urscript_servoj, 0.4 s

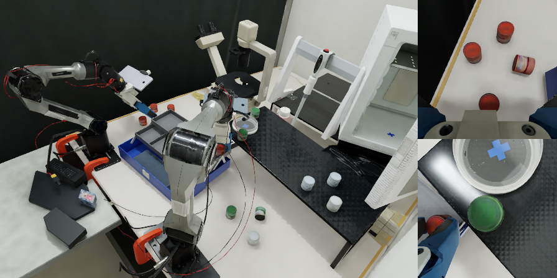R joints 32 83 -66 -4 52 130, 302 -87 121, 30 25 -92, 70 -71 4, 30. L joints 9 47 -25 7 38 131, 230 330 52, 58 8 -81, 19 -98 4, 61. Camera -255 -626 849, 50 54 -67, 77 -63 7
servoj([0.5515, 1.4504, -1.1468, -0.0735, 0.8996, 2.2647]) # right
rq_move(202) # right
servoj([0.1569, 0.8262, -0.4418, 0.1238, 0.6663, 2.2870]) # left
rq_move(147) # left

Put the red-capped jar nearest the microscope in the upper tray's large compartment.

servoj([0.5442, 1.4592, -1.1532, -0.0682, 0.8991, 2.2559]) # right
rq_move(255) # right
